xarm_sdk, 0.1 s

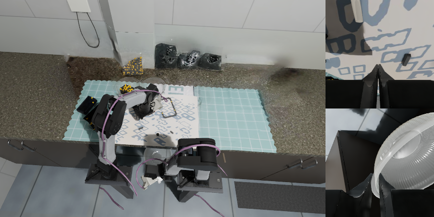R 73 -47 -64, 30 18 -94, 76 54 35, 9. L 315 123 43, 10 9 -99, -79 -59 -13, 0. Camera -197 -33 952, 55 2 -84, 6 -100 2
right.set_servo_cartesian([73.2, -47.5, -64.4, 159.3, 1.5, 125.0])
right.set_gripper_position(85)
left.set_servo_cartesian([315.0, 123.0, 43.2, -172.3, 0.8, -53.2])
left.set_gripper_position(0)

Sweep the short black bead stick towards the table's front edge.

right.set_servo_cartesian([73.3, -41.6, -62.3, 158.9, 0.9, 125.0])
right.set_gripper_position(0)
left.set_servo_cartesian([314.7, 123.1, 43.2, -172.2, 0.8, -53.2])
